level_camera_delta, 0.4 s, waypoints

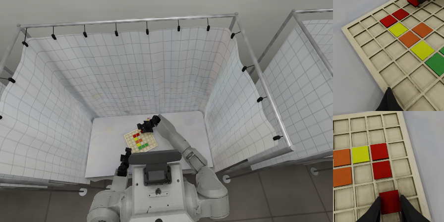R -203 1329 473, -63 76 -17, -30 -3 95, 24. L -291 1336 301, 7 62 78, 98 11 -17, 0. Camera 1355, 0 90 45, 100 0 0

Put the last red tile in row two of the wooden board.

R494501497501500502490 L500500499499499499500
